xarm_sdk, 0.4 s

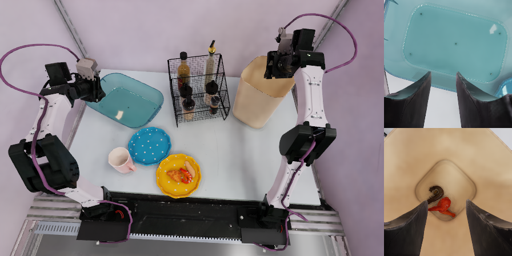R 524 -327 267, 71 9 -69, 13 -99 0, 47. L 431 386 206, 78 -20 -59, -24 -97 1, 30. Camera -114 -8 864, 51 0 -86, 4 -100 2
right.set_servo_cartesian([523.6, -327.0, 266.8, -179.7, -46.1, 7.1])
right.set_gripper_position(469)
left.set_servo_cartesian([431.1, 385.7, 206.5, 179.4, -54.0, -13.6])
left.set_gripper_position(300)

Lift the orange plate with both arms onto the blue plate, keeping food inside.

right.set_servo_cartesian([471.2, -317.7, 306.3, -189.4, -43.9, 23.2])
right.set_gripper_position(425)
left.set_servo_cartesian([431.2, 385.5, 206.3, 179.3, -54.0, -13.5])
left.set_gripper_position(292)
